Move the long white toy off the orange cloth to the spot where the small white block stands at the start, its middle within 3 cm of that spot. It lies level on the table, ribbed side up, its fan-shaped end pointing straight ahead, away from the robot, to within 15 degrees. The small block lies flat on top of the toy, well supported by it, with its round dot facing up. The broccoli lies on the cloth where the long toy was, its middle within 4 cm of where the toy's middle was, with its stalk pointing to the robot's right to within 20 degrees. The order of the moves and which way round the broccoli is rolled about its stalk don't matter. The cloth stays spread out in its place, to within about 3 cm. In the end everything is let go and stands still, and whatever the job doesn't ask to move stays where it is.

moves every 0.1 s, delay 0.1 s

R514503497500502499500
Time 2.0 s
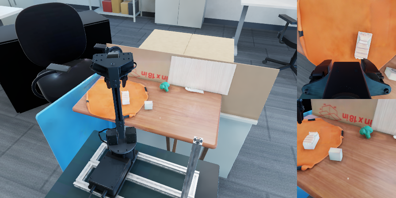C539 R469633426490599506404492474052

R531505494500506498500
R536507493500507498500
R538507494499509498500
R540509492498510498500
R537509492498509498500
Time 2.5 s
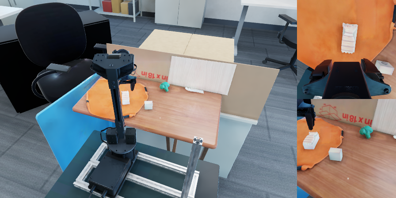C539 R482636423494600504402494481052

R537510492497510497500
R536510492497509497500
R532510492497508498500
R523508494498507499500
R519510495498505500500
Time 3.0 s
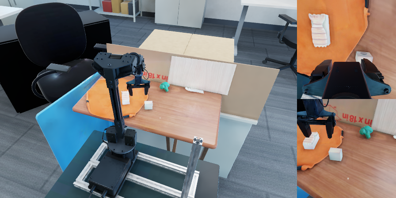C539 R495639420498600502400499491052

R517511495498504500500
R516511495498505500500
R513509495498504500500
R512508495498503500500
R511507497499503500500
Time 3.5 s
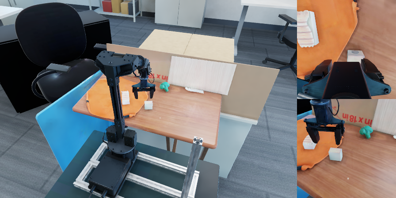C539 R500643419499600501400499494052

R510507496499504500500
R510507496498503500500
R510507496498503499500
R508505497
R505503497
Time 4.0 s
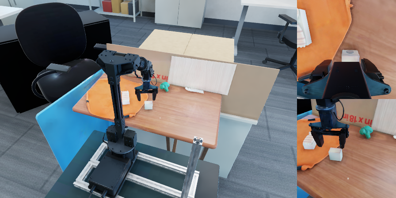C539 R503645419500600501400500495052

R505502498
R504502498
R504502498
R504502498
R504502498
R504502498
R504502498
R504502498
R504502498
R504502498
R504502498
R507507499
R510512498
R508516498
R505515497499502501500
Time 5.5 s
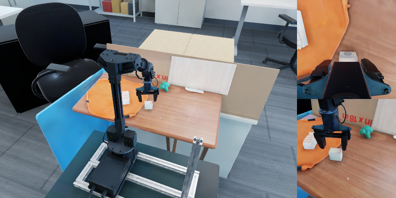C539 R504648419500600501400501496052

R503513497
R503511497
R503510497
R502510497
R502510497
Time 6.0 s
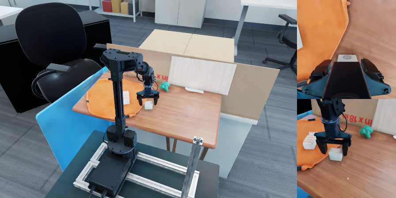C539 R504652419500600501400501495052

R503509498
R503506498
R503504498
R503503498
R503502498
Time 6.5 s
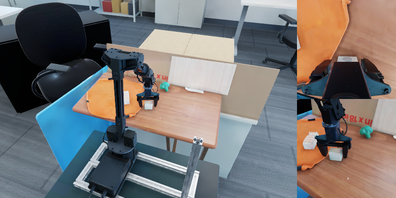C539 R504654419500600501400500495052

R503502498
R502502498
R502502498
R503502498
R503502498
R503502498
R503502498
R503502498
R503502498
R503502498499502501460
R503502498499502501460
R503502498499501501462
R503502498499501501465
R503502498499502501465
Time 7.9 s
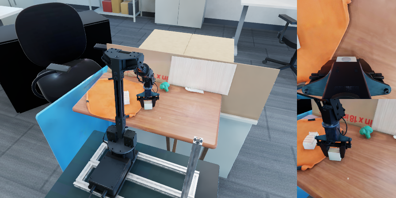C539 R504654419500600501400500494036

R503502498499502501465
R506485501501503499490
R508467504503504498490
R514473493502512500490
R521481485502518500490
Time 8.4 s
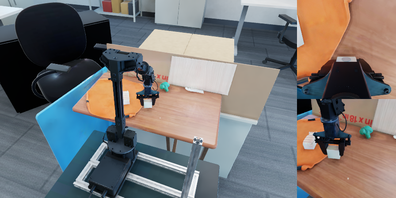C539 R505648419501600502400501496036

R525493479500522501490
R529497481502523500490
R528503480500524500490
R526507479499523501490
R517505485499515501490
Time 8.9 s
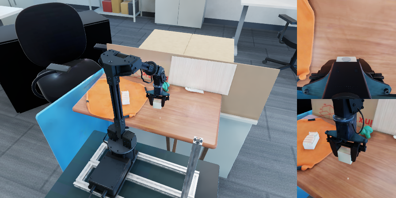C539 R516647410501600501404501528036

R514509488499512501490
R513512489500512501490
R512512489500512501490
R510511490499510502490
R508509492499509501490
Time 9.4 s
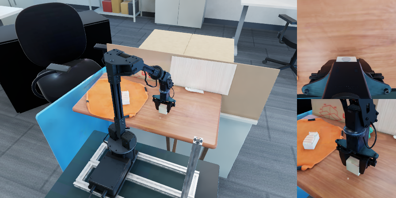C539 R521650407502600501409501541036

R506507494499508501490
R504508496499505501490
R503509497500504501490
R501510497500503501490
R501510496499503501490
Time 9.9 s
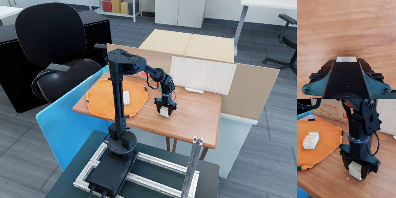C539 R522654406502600502410501544036

R501507497499503502490
R502503497499503502490
R502503497499503501490
R502503497499503501490
R502503497500503501490
R502503497500503501490
R502503497499503501490
R502503497499503501490
R502503497499503502490
R502503497500503501490
R502503497500503501490
R502503497499504501490
R502503497499504501490
R502503497499503502490
R502503497500503501517
R502503497499503501517
R502503497499503501514
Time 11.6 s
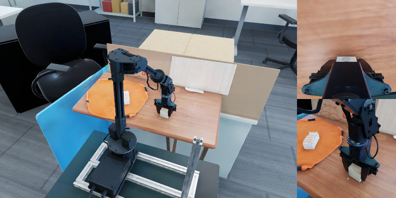C539 R522655406502600502410501544050

R502503497499503501500
R502502498500503501500
R502502497500503501500
R502501497500503501500
R505483501501502499500
R509466504503501497500
R503454506503497497500
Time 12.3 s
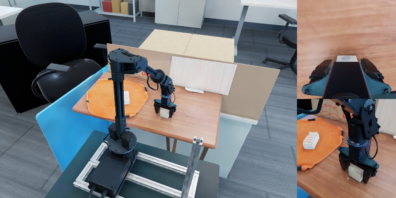C539 R522651406501600500410501544051

R498447509503495497500
R486462514502492498500
R477478519502490499500
R473487518501490500500
R473495520501490500500
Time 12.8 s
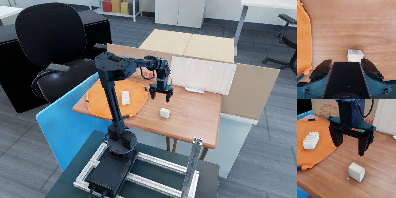C539 R515636412502600503405501531051

R472502522501490500500
R471506523500489500500
R481504514500493500500
R481504514500493500500
R476504518500492500500
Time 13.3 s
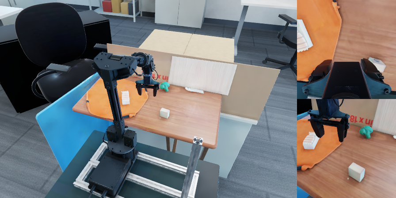C539 R502637419501600503401501515051

R470505521499489501500
R469505522500489501500
R469506521500490500500
R472505518499492500500
R481504513499495501500
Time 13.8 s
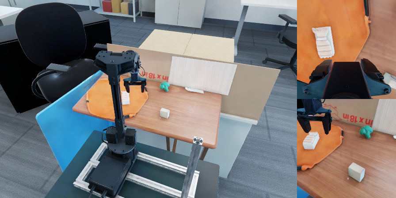C539 R487639428500600503400500495051

R487506511500497500500
R489508510500498500500
R490508509500498500500
R493506508500499500500
R494505507
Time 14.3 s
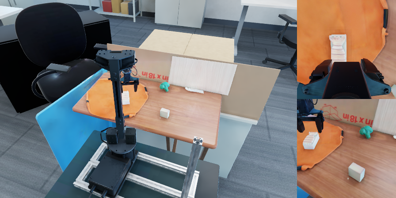C539 R481642431500600502401500488051

R495504507500500500500
R496504506
R497504507500500500500
R497504507
R498503506
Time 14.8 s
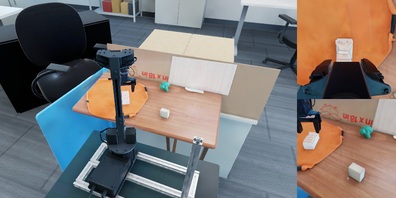C539 R478644433500600502401500485051

R500502504
R502500503
R503500503
R503500503
R503500503
R503500503
R502500503
R503500503
R503500503
R503500503
R503500503
R503500503
R503500503
R503509501
R504516499499502500500
R504519497498503500500
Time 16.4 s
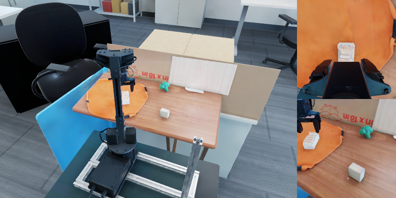C539 R477646434500600504401500485051

R504518495497503500500
R504515496497503500500
R504512497498503500500
R504511498498503500500
R505509498498503500500
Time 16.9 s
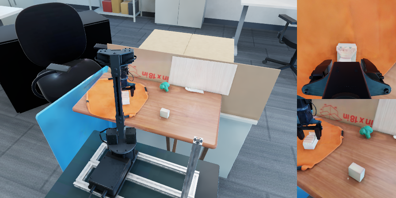C539 R477652433500600502401500485051

R505509499498503500500
R504510499499503500500
R504509499499503500500
R504505498499503500500
R504503499499503500500
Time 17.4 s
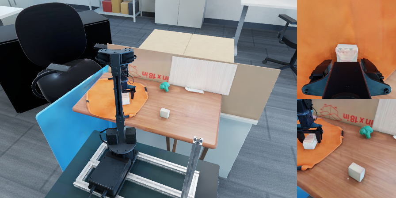C539 R477655433500600501401500485051

R504503499499503500500
R504502500499503500500
R504502500499503500500
R504502500499503500500
R504502500
R504502500499503500500
R504502500499503500500
R504502499499503500500
R504502500499503500500
R504502500499503500500
R504502500
R504502500499503500460
R503502500499503500460
R502501500500502500463
R501501500500501500467
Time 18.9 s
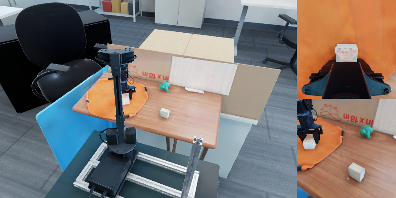C539 R477655433500600501401500486034

R501501500499501500467
R502501500500501500467
R501485502501501501490
R500469503502501501490
R512473494502506501490
R524479489503510501490
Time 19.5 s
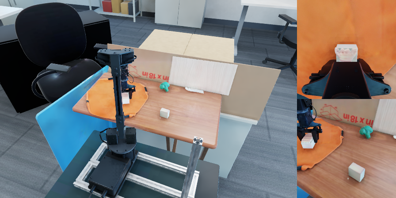C539 R478650432500600501401500486034

R524487488501510500490
R528495487501513500490
R533498487502516500490
R526498490502514500490
R527499489502514500490
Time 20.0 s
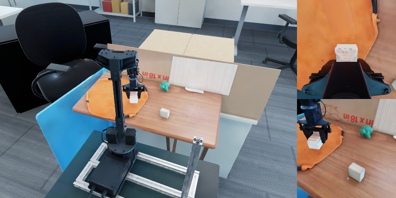C539 R491648425500600500400500506034

R530500487502515500490
R526499488501513501490
R521505491501511501490
R517510492501509500490
R515511491499508501490
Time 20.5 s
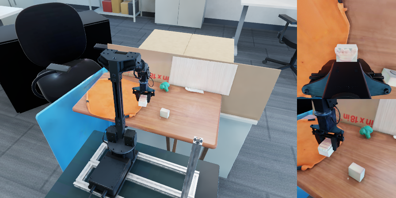C539 R501650421501600502403500523034

R513510492499507501490
R511509494499506501490
R508508494499505501490
R506506496500504501490
R503506497
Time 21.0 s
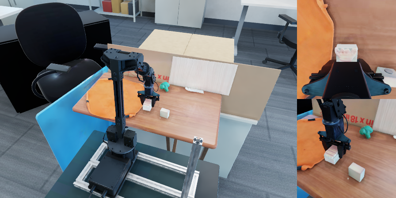C539 R505653419500600501404500530034

R502508498
R501509499
R501509499
R501505499
R501502499
